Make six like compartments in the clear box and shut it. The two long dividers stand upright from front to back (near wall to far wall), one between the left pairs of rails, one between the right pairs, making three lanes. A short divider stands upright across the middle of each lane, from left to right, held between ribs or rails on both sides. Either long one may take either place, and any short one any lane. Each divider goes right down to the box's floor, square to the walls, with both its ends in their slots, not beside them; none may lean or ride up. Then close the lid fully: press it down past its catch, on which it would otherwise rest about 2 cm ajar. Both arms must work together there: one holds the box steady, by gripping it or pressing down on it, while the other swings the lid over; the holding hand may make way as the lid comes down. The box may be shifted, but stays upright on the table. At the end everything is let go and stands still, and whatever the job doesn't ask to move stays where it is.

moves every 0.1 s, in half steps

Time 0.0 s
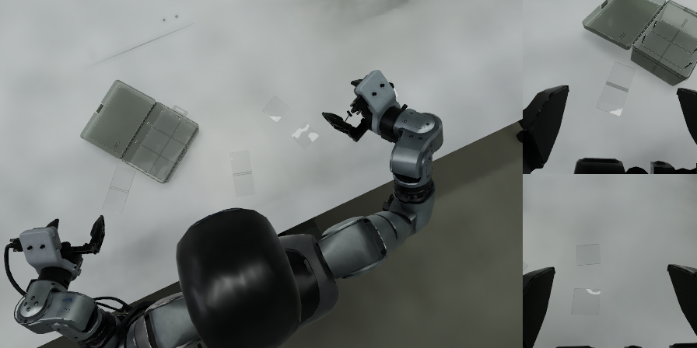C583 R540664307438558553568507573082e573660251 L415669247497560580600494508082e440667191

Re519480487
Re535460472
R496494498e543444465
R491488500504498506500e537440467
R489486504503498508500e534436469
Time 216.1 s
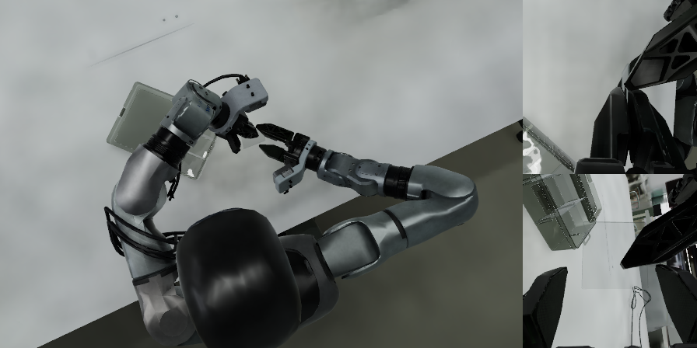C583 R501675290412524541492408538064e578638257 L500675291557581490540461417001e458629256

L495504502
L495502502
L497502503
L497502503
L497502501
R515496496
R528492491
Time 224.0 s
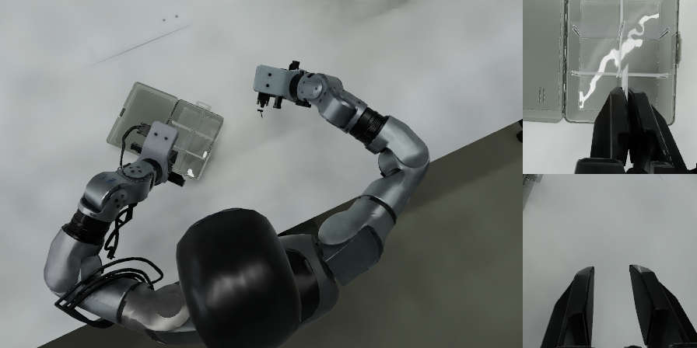C583 R502684323438569537520468593024e563645274 L455688283519586547592501461001e427643226

L497492501
L503500499
L503506499
L503508499
L500508500
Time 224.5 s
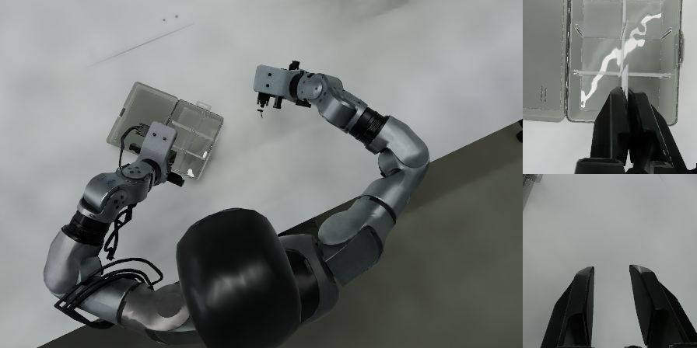C583 R502684323438569537520468593024e563645274 L455689283519586547592501462001e427643225

L502510501e503518499
L503506499e503516499
hold
L495494502
hold
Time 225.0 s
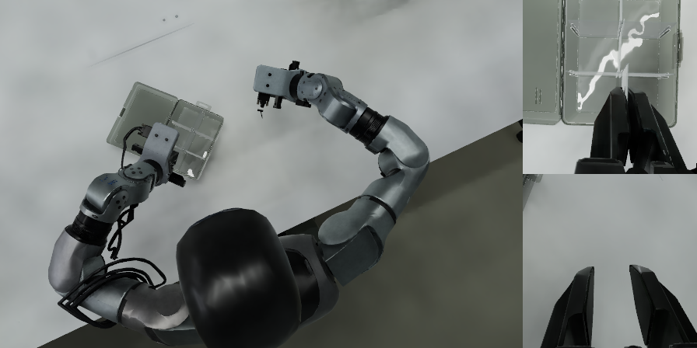C583 R502684323438569537520468593024e563645274 L455690283520586547592500461001e428645225

hold
hold
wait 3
L500502500
L498504499
L500506500
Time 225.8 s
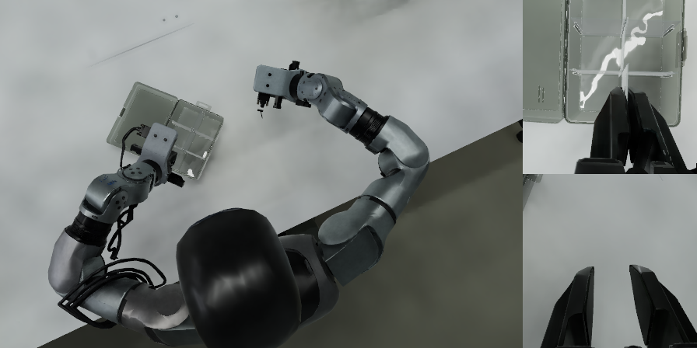C583 R502684323438569537520468593024e563645274 L455690283519586547592501461001e428646225

L502506501
L502506501
L504506502
L504508500
L504508500
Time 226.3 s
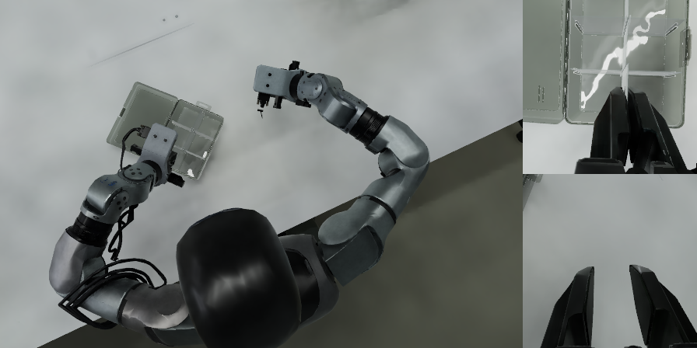C583 R502684323438569537520468593024e563645274 L454691284519586548592501462001e428646225

L504510500
L503514499
L503518497
L500500500500500500499
L500500500500500500499
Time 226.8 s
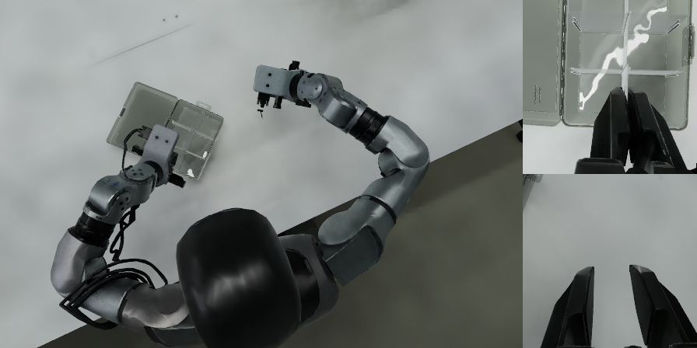C583 R502684323438569537520468593024e563645274 L454692283519586548592501461001e428647225

hold
L503502499
L503502499
L503498499
L503494497
L503490499
L504484500
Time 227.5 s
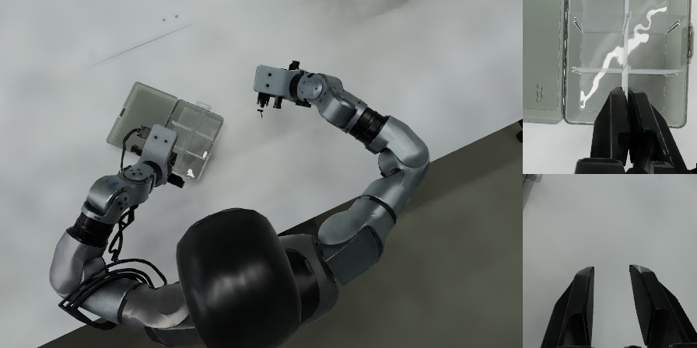C583 R502684323438569537520468593024e563645274 L454692283519586547592501461001e428646225

L504488502
L504488500
L506488501
L509486500499502497499
L509488500
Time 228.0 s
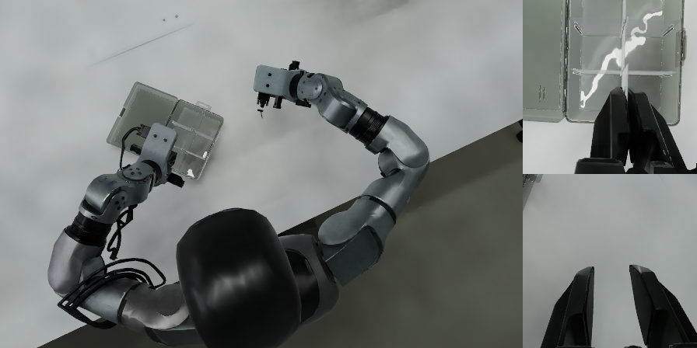C583 R502684323438569537520468593024e563645274 L455689283519586547592501461001e428645225

L511490501498500495499
L509496500
L506500501
L504502502
L502506501
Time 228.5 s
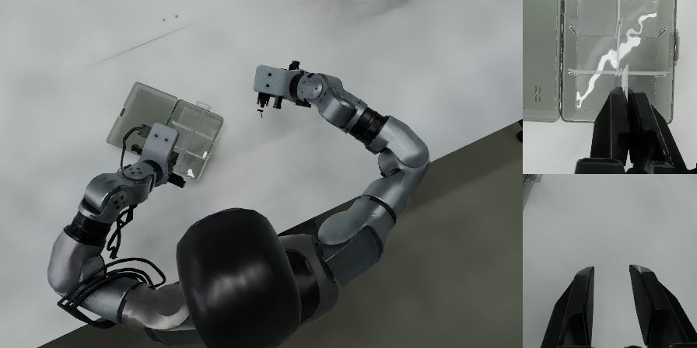C583 R502684323438569537520468593024e563645274 L456689283521586546592499461001e428645225

L501506503e504516502
L501506503e504516502
hold
L498498504
hold
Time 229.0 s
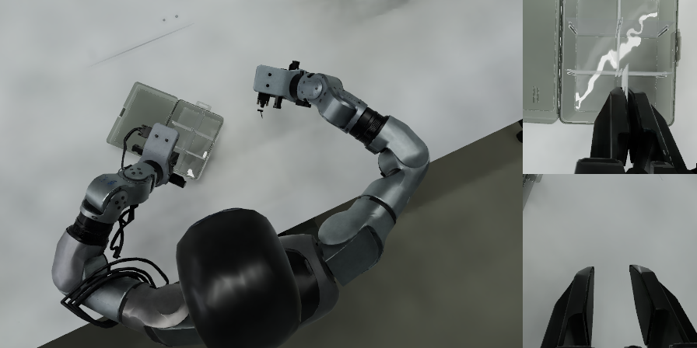C583 R502684323438569537520468593024e563645274 L456690283521586547592499461001e428647225

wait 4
L500500500
L500502500
L497502501
hold
hold
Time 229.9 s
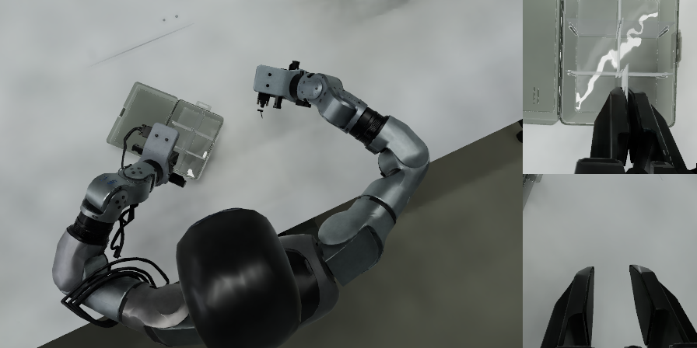C583 R502684323438569537520468593024e563645274 L456690283521586547592499461001e428647225

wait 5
L498502499
L496504498
L496504498
L498504499
hold
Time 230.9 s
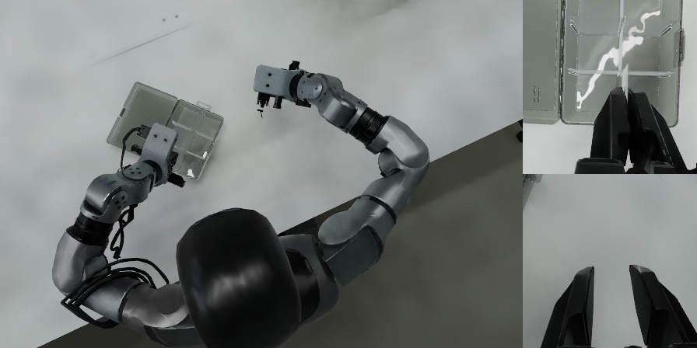C583 R502684323438569537520468593024e563645274 L455691283521586547592499461001e428647225

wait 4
L502502501
L502504501
L502504501
L502504501
L502504501
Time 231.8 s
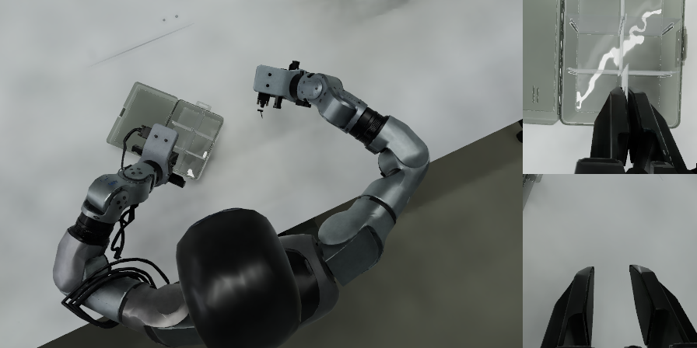C583 R502684323438569537520468593024e563645274 L455691283521586547592499461001e428648225

hold
hold
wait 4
L500502500
L500504500
L500506500
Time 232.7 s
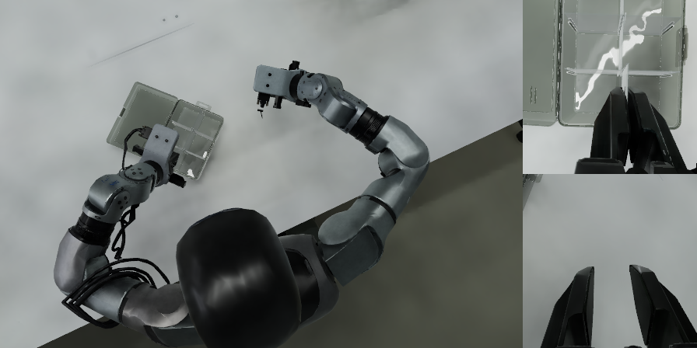C583 R502684323438569537520468593024e563645274 L455692283521586547592499461001e428648225

L500506500
L500506500502502501499
L499506502
L499504502
L502504501
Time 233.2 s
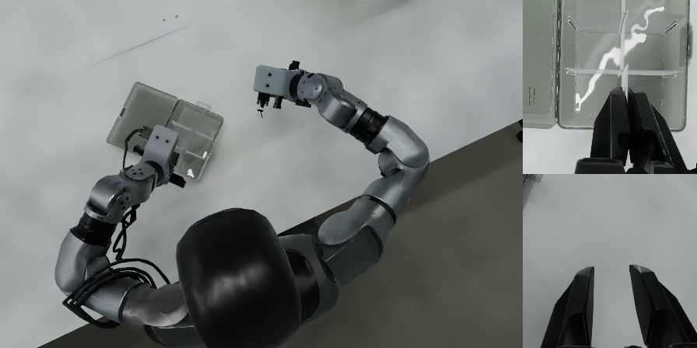C583 R502684323438569537520468593024e563645274 L455694283521586547592499461001e428649225

L502506501499502502499
L502506501
hold
hold
hold
